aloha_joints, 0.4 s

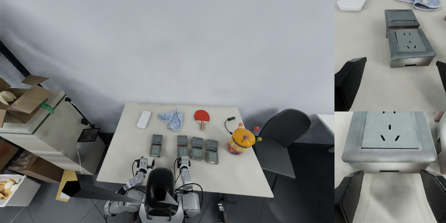R joints -8 -2 3 -31 9 57 -11, 305 -135 17, 84 0 -54, 0 -100 0, 62. L joints 0 50 -19 -47 -49 25 37, 272 129 85, 92 -17 -35, -18 -98 0, 80. Camera -80 -26 1033, 65 3 -76, 5 -100 0
[-0.001, 0.871, -0.326, -0.812, -0.863, 0.441, 0.639, 0.97, -0.131, -0.035, 0.046, -0.547, 0.155, 0.987, -0.184, 0.75]

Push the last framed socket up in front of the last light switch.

[-0.001, 0.871, -0.326, -0.812, -0.863, 0.441, 0.639, 0.98, -0.153, -0.037, 0.046, -0.549, 0.159, 0.993, -0.185, 0.76]
